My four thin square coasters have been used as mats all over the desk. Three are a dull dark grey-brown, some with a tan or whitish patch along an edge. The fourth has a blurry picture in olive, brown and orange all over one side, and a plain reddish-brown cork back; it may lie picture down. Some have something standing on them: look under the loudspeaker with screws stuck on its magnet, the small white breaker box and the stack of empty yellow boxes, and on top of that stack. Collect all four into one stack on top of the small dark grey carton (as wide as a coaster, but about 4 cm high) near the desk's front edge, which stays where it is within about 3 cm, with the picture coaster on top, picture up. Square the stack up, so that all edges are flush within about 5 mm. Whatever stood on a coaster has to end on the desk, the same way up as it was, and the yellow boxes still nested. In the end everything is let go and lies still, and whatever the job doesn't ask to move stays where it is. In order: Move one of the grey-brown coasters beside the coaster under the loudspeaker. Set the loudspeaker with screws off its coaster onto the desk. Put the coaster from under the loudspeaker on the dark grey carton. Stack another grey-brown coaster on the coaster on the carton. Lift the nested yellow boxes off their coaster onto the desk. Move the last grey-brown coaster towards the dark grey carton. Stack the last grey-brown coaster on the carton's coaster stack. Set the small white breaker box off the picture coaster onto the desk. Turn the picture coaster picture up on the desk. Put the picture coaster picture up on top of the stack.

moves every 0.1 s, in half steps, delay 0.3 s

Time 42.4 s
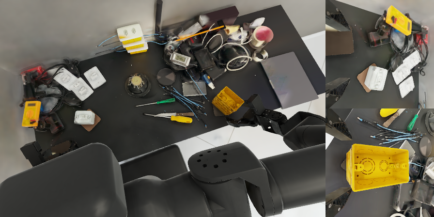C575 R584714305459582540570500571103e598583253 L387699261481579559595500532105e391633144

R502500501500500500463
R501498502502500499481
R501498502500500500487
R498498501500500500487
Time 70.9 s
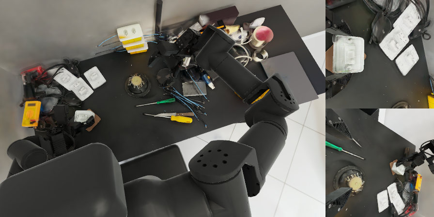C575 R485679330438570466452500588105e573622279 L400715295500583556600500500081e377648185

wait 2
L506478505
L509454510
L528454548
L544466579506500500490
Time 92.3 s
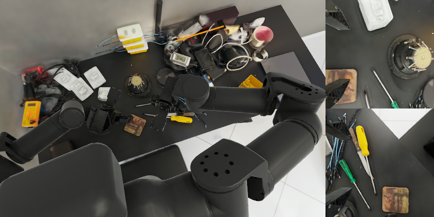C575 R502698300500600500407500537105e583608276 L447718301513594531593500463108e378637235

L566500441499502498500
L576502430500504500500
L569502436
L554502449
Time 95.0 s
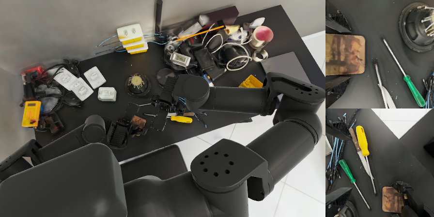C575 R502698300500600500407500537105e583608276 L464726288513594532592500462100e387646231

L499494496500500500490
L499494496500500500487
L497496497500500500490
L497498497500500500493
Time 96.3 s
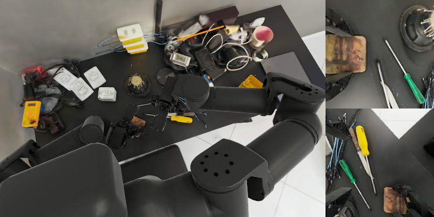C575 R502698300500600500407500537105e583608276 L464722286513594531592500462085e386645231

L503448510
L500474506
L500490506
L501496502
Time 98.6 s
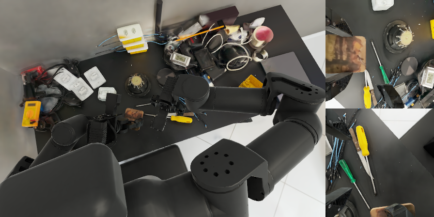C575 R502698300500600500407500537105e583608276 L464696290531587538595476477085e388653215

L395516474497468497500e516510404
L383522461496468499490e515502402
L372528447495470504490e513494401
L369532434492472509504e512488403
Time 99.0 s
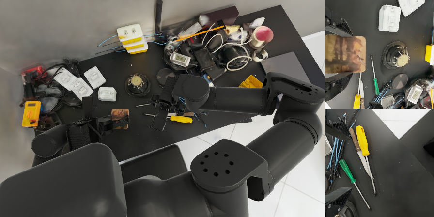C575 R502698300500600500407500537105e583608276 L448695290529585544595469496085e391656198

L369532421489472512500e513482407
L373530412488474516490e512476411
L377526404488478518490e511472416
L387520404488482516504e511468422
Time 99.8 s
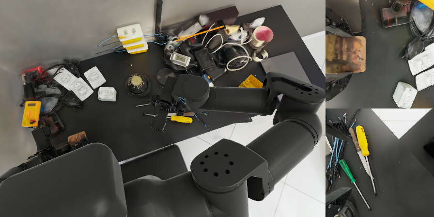C575 R502698300500600500407500537105e583608276 L398705261500592540593486533085e396650163

L456498450493494510500e502480472
L475498472495496506500e501488483
L492498488499500502490e500494494
L499500496
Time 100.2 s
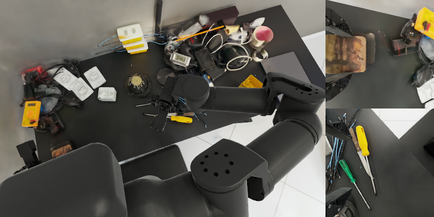C575 R502698300500600500407500537105e583608276 L384706246488594533592498540085e397645154

L501500498500500500504
hold
hold
L495510518500500500490
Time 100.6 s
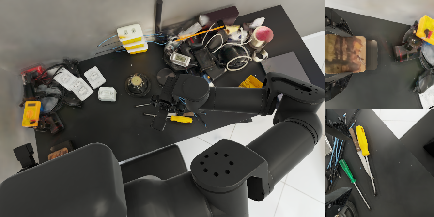C575 R502698300500600500407500537105e583608276 L381706244486594531591500541085e397644152

L489518534
L487522541500500500504e450496527
L486522539e442488521
L492524521498502501490
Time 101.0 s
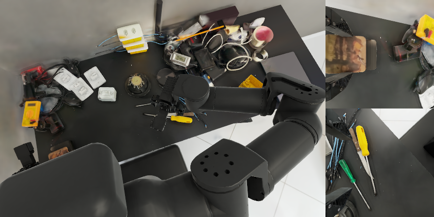C575 R502698300500600500407500537105e583608276 L381707246486594531591500541085e396644153

L499520511
L501510504499500498504
L501504502e486490496
Le488490495
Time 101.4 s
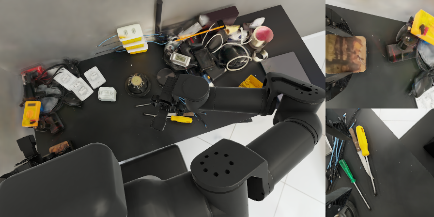C575 R502698300500600500407500537105e583608276 L378711252485594531591501541085e388644158

L501502498500500500490
L503502497
L502502499500500500504
hold
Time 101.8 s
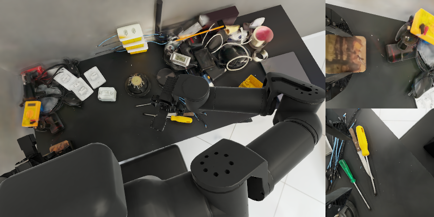C575 R502698300500600500407500537105e583608276 L378712252486594531591500541085e387643158

L500500500500500500490
hold
L500500500500500500504
L500500500500500500521
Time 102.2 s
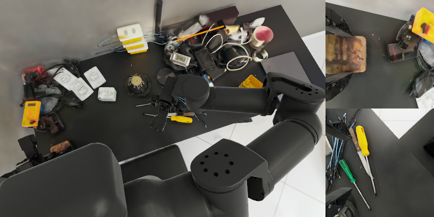C575 R502698300500600500407500537105e583608276 L378712252486594531591500541085e387643158

L500500500500500500520
L500500500500500500516
L500500500500500500507
hold
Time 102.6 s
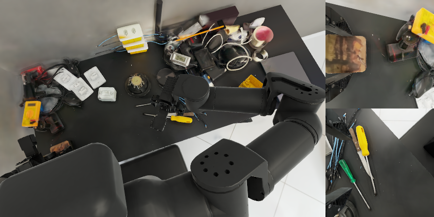C575 R502698300500600500407500537105e583608276 L378712252486594531591500541093e387643158

hold
hold
hold
L505478503510500505500
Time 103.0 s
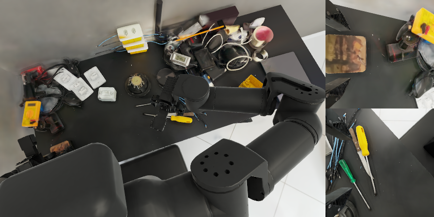C575 R502698300500600500407500537105e583608276 L378712252486594531591500541105e388642157

L507458504519500509500
L530440518529502513500
L542432532535502515500
L547448532527506509500
L534470525518506505500
L515486516509504504500
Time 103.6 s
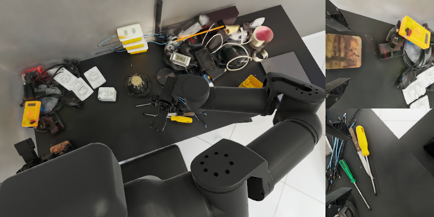C575 R502698300500600500407500537105e583608276 L380703256478586547591501541105e392640150

L511498503
hold
hold
hold
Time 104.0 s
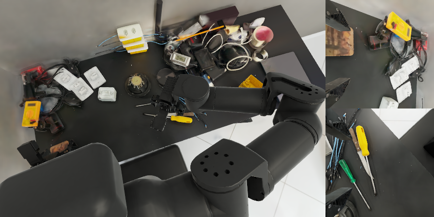C575 R502698300500600500407500537105e583608276 L386697261476579557592500538105e396637145

hold
hold
hold
hold
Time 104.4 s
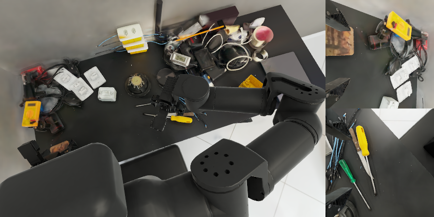C575 R502698300500600500407500537105e583608276 L386697261477579557592500538105e396637145

hold
hold
hold
hold
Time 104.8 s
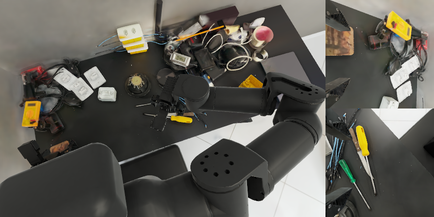C575 R502698300500600500407500537105e583608276 L386697261477579557592500538105e396637145

hold
hold
hold
hold
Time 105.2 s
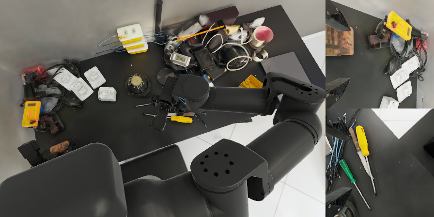C575 R502698300500600500407500537105e583608276 L386697261477579557593500538105e396637145

done
